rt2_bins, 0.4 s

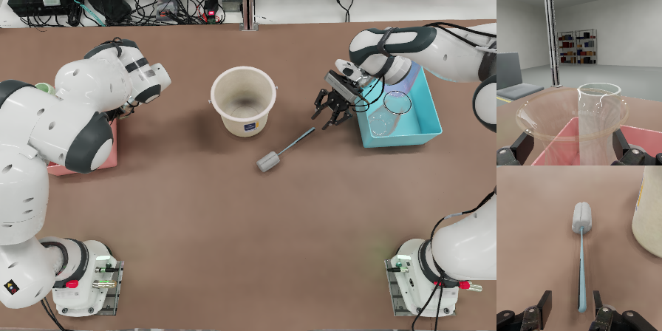R 467 -243 84, -44 55 -71, 80 60 -3, 48. L 397 573 177, -51 85 -13, 86 51 -3, 86. Camera -62 -14 1057, 35 2 -94, 0 -100 -2

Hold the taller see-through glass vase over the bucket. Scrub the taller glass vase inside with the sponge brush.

0 122 136 105 128 128 127 113 128 128 128 129 127 128 1
